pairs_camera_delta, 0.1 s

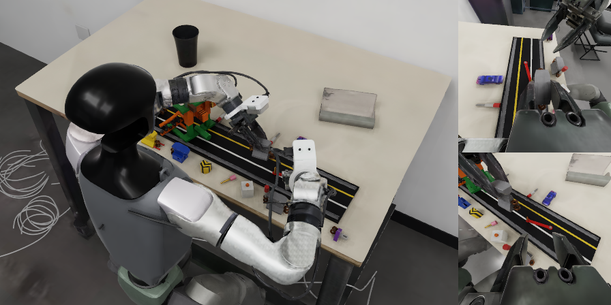R 154 53 1083, -5 -14 99, 100 -4 4, 38. L 81 -21 1129, 60 79 15, -55 53 -65, 22. Camera 923, 0 -68 -73

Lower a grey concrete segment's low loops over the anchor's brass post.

R: position x=+5 y=-1 z=-2 rotation rx=+0.1 ry=+1.0 rz=+0.1 grip=+1 | L: position x=+9 y=+7 z=+18 rotation rx=+7.9 ry=-2.5 rz=+2.4 grip=-22
